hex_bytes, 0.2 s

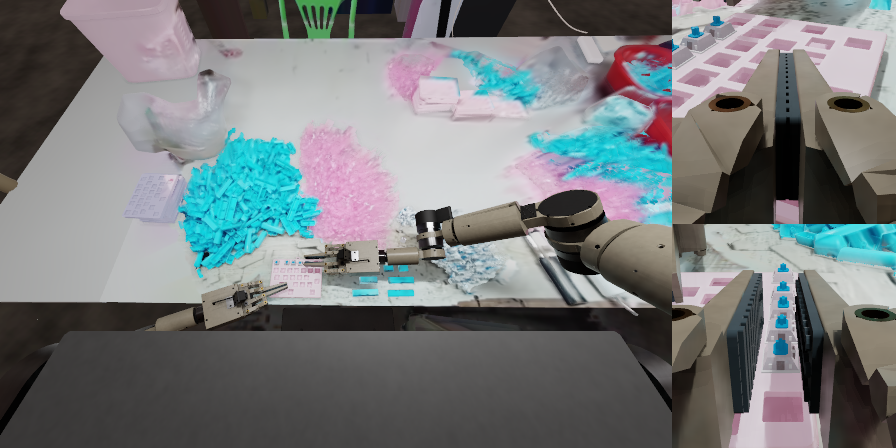R -73 598 163, -98 19 1, 1 0 100, 12. L -146 616 97, 91 20 36, 37 0 -93, 0. Base. Head 0 66. Camera 640, -1 91 41, 100 1 0

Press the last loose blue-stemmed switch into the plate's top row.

83D80C7F4800800800B76800800800800800800FFF800800800800800
